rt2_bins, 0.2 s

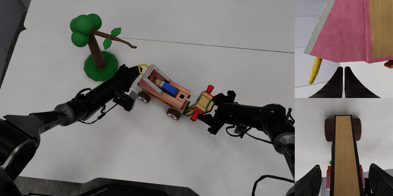R 363 -166 141, 26 64 -72, -92 39 2, 53. L 456 62 165, 77 -59 -25, -19 17 -97, 0. Camera 108 -23 870, 34 5 -94, 15 -99 0

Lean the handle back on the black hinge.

0 128 128 128 127 127 128 205 128 128 128 128 128 128 255
